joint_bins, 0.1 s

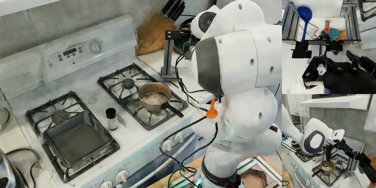R joints -54 -31 23 -160 -28 189 38, 474 -237 326, 68 -49 -55, 58 81 -1, 77. Camera -271 481 884, 63 -37 -68, -51 -86 0

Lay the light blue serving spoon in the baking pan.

128 128 128 128 128 127 129 218
